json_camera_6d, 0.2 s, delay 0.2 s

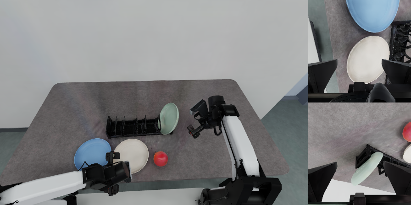R 213 124 737, -24 36 90, -81 44 -39, 92. L -182 312 691, -2 21 98, -2 -98 21, 92. Camera 834, 1 -66 -75
{"right": {"position": [0.213, 0.124, 0.737], "rotation": [0.535, 0.824, -0.186, -0.811, 0.440, -0.386], "gripper": 0.092}, "left": {"position": [-0.182, 0.312, 0.691], "rotation": [-1.000, 0.016, -0.023, -0.021, -0.977, 0.210], "gripper": 0.092}}

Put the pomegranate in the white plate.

{"right": {"position": [0.173, 0.158, 0.730], "rotation": [0.558, 0.801, -0.217, -0.803, 0.456, -0.384], "gripper": 0.092}, "left": {"position": [-0.224, 0.297, 0.690], "rotation": [-1.000, -0.008, -0.017, 0.003, -0.973, 0.229], "gripper": 0.092}}
